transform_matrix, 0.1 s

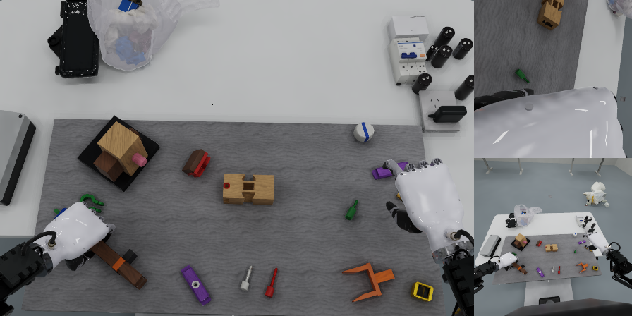R 405 -249 197, 40 50 -77, 82 19 54, 59, tips -57 103 188, -61 182 203, -63 120 151, -83 124 141, -103 129 132. L 319 275 51, -15 -19 -97, 80 -60 -1, 25, tips 36 114 188, 39 176 198, 43 127 147, 64 131 139, 85 135 132. Camera 150 3 977, 36 1 -93, 2 -100 0
right matrix: -0.413 0.820 0.396 0.405 0.847 0.186 0.498 -0.249 0.335 0.541 -0.772 0.197; gripper: 0.059; thumb: -0.057 0.103 0.188; index: -0.061 0.182 0.203; middle: -0.063 0.120 0.151; ring: -0.083 0.124 0.141; little: -0.103 0.129 0.132
left matrix: 0.582 0.800 -0.146 0.319 0.778 -0.600 -0.186 0.275 -0.236 -0.005 -0.972 0.051; gripper: 0.025; thumb: 0.036 0.114 0.188; index: 0.039 0.176 0.198; middle: 0.043 0.127 0.147; ring: 0.064 0.131 0.139; little: 0.085 0.135 0.132

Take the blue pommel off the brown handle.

right matrix: -0.434 0.841 0.323 0.407 0.811 0.209 0.546 -0.221 0.391 0.499 -0.773 0.205; gripper: 0.025; thumb: -0.056 0.113 0.185; index: -0.063 0.165 0.204
left matrix: 0.582 0.800 -0.146 0.319 0.778 -0.600 -0.188 0.275 -0.238 -0.004 -0.971 0.072; gripper: 0.000
